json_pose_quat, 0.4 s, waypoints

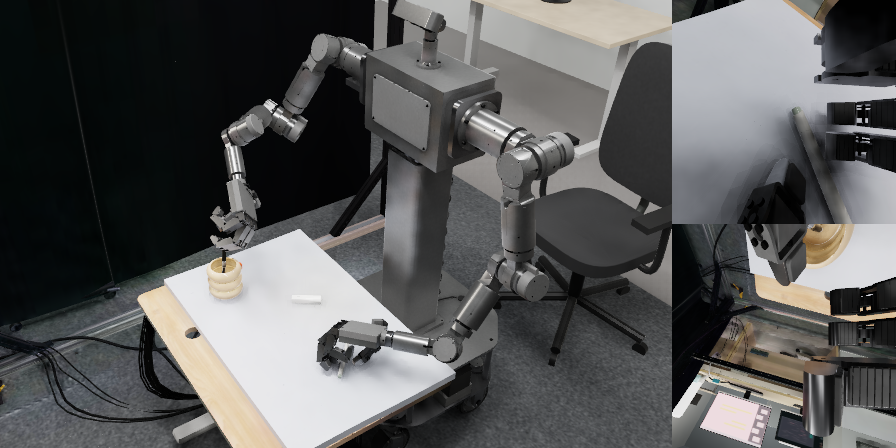R 540 -224 228, 66 -38 -65, -49 -87 0, 35, tips -60 -69 135, -67 -111 133, -43 -128 132, -5 -90 64. L 412 219 15, 17 8 -98, 86 -50 11, 33, tips -57 87 124, -60 124 119, -38 151 126, -11 105 33. Camera 1163 1305 1367, -46 -69 -56, -83 56 0
{"right": {"position": [0.540, -0.224, 0.228], "rotation": [0.108, 0.879, -0.231, 0.402], "gripper": 0.035, "thumb": [-0.060, -0.069, 0.135], "index": [-0.067, -0.111, 0.133], "middle": [-0.043, -0.128, 0.132], "ring": [-0.005, -0.090, 0.064]}, "left": {"position": [0.412, 0.219, 0.015], "rotation": [0.009, 0.860, 0.500, 0.095], "gripper": 0.033, "thumb": [-0.057, 0.087, 0.124], "index": [-0.060, 0.124, 0.119], "middle": [-0.038, 0.151, 0.126], "ring": [-0.011, 0.105, 0.033]}}

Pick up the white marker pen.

{"right": {"rotation": [0.108, 0.880, -0.231, 0.402], "gripper": 0.037, "thumb": [-0.061, -0.069, 0.135]}, "left": {"position": [0.380, 0.176, 0.018], "rotation": [0.016, 0.898, 0.430, 0.092], "gripper": 0.035, "ring": [-0.011, 0.105, 0.032]}}
